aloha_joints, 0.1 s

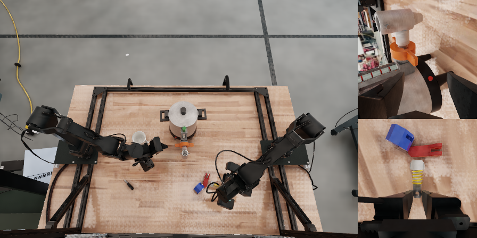R joints 36 96 56 -40 7 -126, -168 -186 49, 0 22 -98, 94 -33 -8, 14. L joints -8 84 33 15 -28 80, -10 78 117, 29 -81 -51, -2 53 -85, 42. Camera -313 0 1017, 45 1 -89, 0 -100 -1
[-0.133, 1.461, 0.584, 0.270, -0.492, 1.390, 0.53, 0.636, 1.669, 0.985, -0.690, 0.129, -2.191, 0.17]

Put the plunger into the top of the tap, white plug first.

[-0.133, 1.461, 0.584, 0.270, -0.492, 1.390, 0.52, 0.637, 1.631, 1.027, -0.770, 0.130, -2.190, 0.00]
